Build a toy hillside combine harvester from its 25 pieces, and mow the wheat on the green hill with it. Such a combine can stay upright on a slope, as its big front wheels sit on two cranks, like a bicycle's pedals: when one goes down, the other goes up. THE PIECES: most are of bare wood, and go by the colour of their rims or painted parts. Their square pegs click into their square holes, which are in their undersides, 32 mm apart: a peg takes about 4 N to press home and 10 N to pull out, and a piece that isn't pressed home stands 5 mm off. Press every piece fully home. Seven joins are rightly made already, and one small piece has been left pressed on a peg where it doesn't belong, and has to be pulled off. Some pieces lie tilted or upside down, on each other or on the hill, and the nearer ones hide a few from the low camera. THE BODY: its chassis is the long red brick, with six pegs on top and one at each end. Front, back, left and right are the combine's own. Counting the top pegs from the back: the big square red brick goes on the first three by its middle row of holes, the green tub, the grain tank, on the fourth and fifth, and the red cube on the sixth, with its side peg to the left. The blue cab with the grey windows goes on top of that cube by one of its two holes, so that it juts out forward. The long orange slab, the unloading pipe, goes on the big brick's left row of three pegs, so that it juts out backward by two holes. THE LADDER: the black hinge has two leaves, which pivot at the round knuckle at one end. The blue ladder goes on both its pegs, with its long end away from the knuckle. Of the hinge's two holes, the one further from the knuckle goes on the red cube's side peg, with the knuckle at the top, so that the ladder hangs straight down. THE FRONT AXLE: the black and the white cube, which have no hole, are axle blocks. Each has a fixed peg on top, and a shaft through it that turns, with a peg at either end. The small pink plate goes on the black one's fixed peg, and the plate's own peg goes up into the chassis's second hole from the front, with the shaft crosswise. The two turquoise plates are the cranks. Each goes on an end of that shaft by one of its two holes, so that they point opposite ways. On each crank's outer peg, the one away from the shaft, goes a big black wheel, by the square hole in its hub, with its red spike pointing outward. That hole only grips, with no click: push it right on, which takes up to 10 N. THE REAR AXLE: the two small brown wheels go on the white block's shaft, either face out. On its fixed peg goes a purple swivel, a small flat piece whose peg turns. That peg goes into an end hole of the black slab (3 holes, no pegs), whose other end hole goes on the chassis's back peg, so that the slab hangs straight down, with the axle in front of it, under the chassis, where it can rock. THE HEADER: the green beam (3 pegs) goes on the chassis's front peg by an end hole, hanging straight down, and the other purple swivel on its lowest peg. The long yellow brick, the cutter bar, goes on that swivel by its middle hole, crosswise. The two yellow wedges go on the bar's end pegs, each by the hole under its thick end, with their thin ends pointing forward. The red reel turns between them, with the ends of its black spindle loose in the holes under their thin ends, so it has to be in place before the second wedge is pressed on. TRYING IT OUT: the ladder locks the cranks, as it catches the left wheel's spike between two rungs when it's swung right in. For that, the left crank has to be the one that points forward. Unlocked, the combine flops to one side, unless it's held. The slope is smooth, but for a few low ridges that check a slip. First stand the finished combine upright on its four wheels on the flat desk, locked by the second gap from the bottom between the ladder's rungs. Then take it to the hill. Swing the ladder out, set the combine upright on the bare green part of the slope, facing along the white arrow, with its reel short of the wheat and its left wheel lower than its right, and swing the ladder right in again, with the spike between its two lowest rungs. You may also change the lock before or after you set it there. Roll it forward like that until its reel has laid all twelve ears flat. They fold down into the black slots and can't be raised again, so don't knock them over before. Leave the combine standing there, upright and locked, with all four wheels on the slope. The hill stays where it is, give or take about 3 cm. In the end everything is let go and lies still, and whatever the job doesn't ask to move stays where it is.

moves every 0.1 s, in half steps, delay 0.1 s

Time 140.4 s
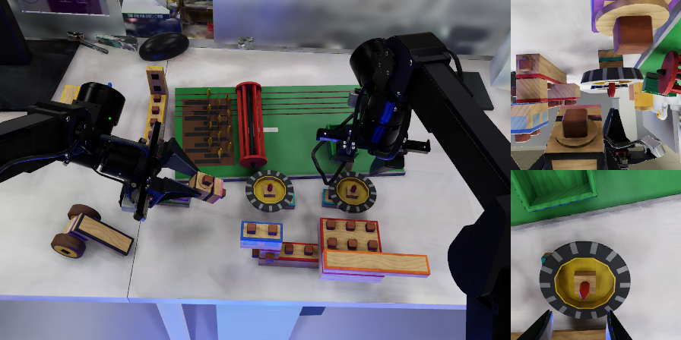C556 R554651357499600503599501489034 L490650347587549498504496600031

R499506488494500500500
R498504492
R498502496
hold
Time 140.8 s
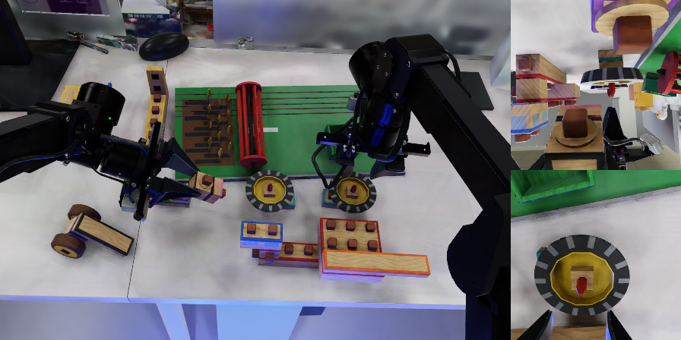C556 R554651355500600501599500489034 L490650347587549498504496600031

hold
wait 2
R500510500
R500520500498498500500
R498532502
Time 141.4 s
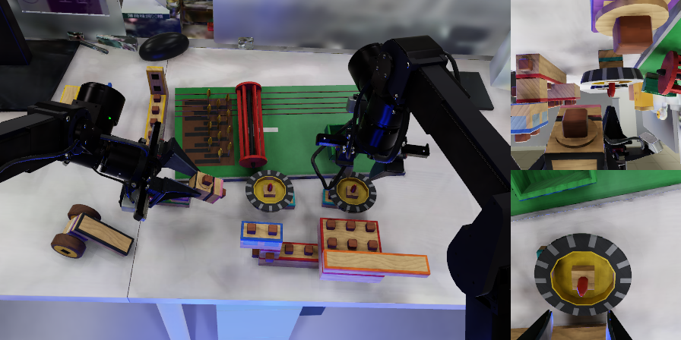C556 R554653355500600500599500489034 L490650347587549498504496600031

R498534504
R498534504
R498520506
R498516504
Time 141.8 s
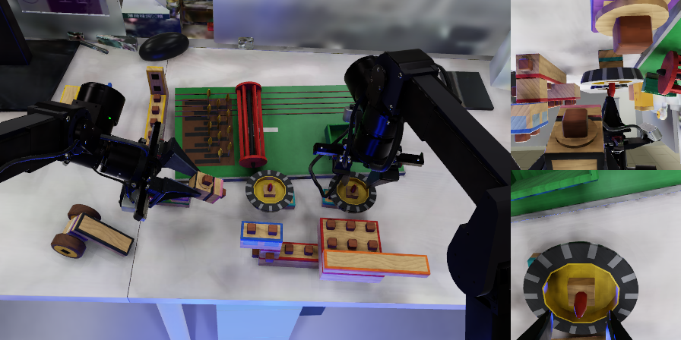C556 R554658355500600499599500489034 L490650347587549498504496600031

R500518502
R500520502
R500516504
R500510504
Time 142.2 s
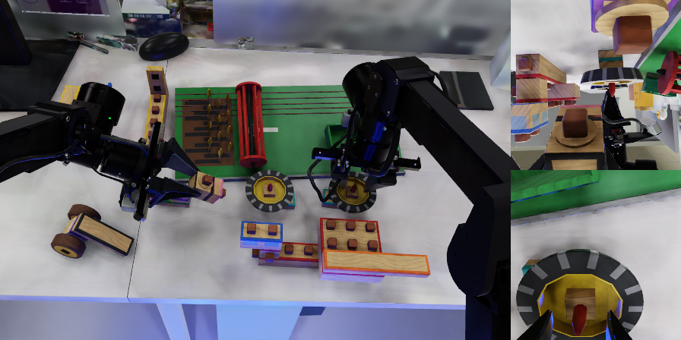C556 R554661355500600499599500489034 L490650347587549498504496600031

R500512502
R500514502
R500512502
R500504504
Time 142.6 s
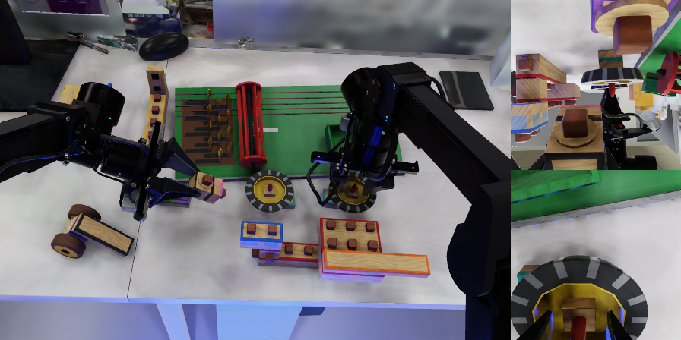C556 R554663355500600499599500489034 L490650347587549498504496600031

hold
R500502502500498500466
R500502502500498500466
R500502502500498500480
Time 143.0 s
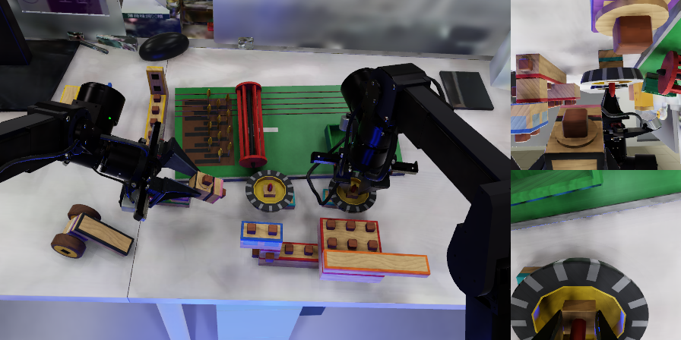C556 R554664355499600499599500490020 L490650347587549498504496600031

R500500502500500500481
R500500502500500500481
R500500500500500500481
hold
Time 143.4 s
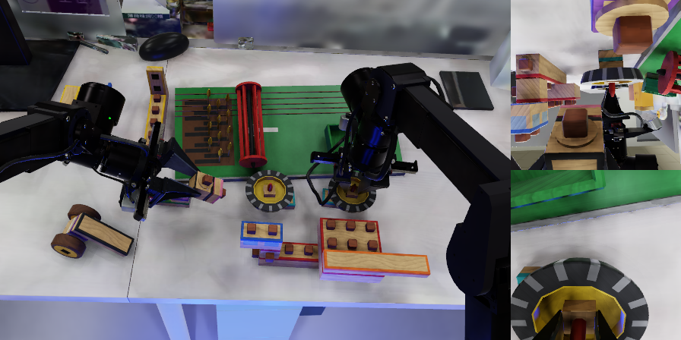C556 R554664355499600499600501490019 L490650347587549498504496600031

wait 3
R500490500
R500480500
R486462499500500504490
R472452498503500510490
R447452493503500516490
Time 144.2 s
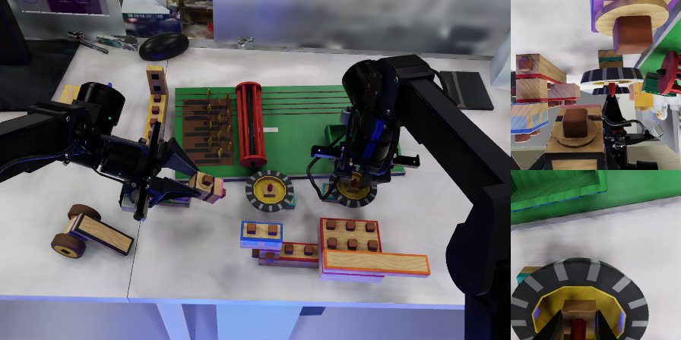C556 R553659356498600500600502491020 L490650347587549498504496600031

R433456492503500520490
R435458494505500520490
R435460492505500522490
R431460490507500524490
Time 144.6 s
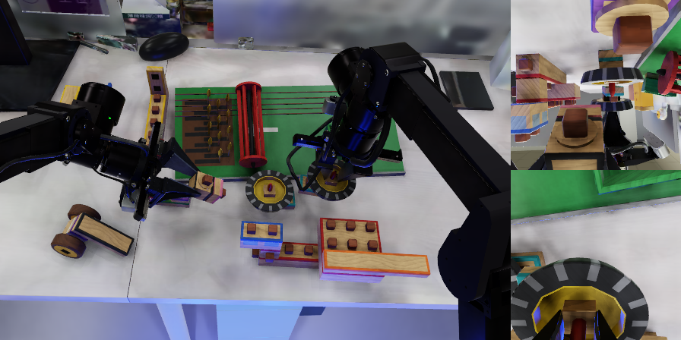C556 R542653355487599501599513492020 L490650347587549498504496600031

R425456493508500526490
R421454491508498526490
R425454487506498526490
R427452485506498526490
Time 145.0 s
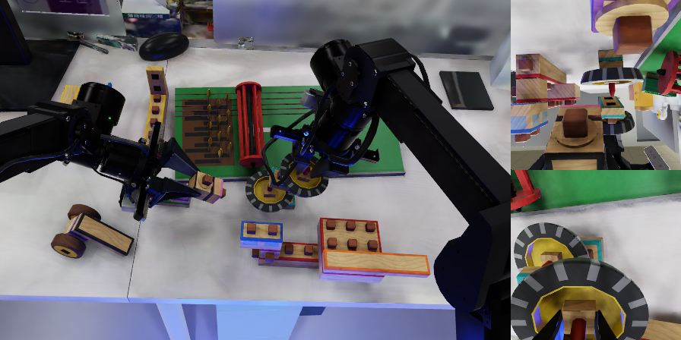C556 R529647352474596504596527494020 L490650347587549498504496600031

R429450484506498528490
R433452484506498526490
R443458486503498522490
R453466487503498518490
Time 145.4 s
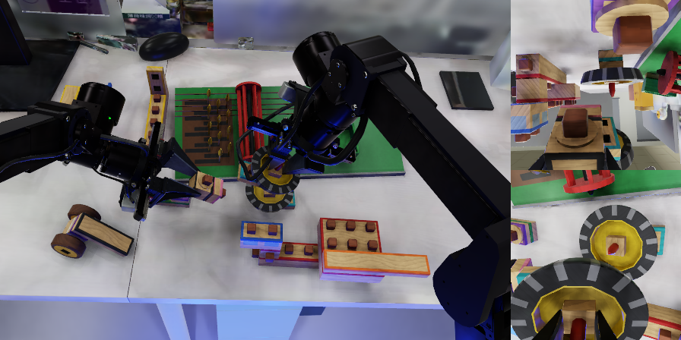C556 R517640349460592505592540496020 L490650347587549498504496600031

R461474488503498516490
R467476492503498514490
R472480494503498512490
R476484496503500510490
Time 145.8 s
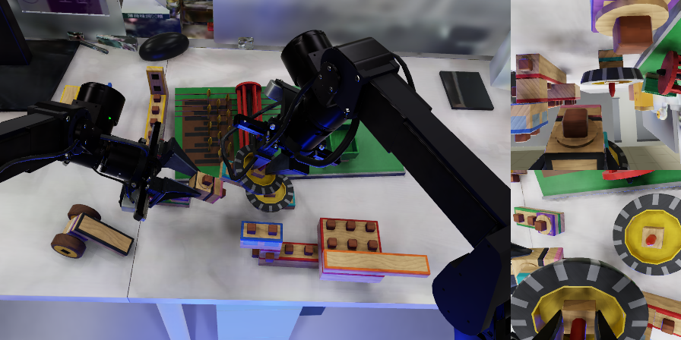C556 R511638347454589504589546497020 L490650347587549498504496600031

R476484496503500510490
R478484495502498508490
R480488497502498508490
R482494499502500508490
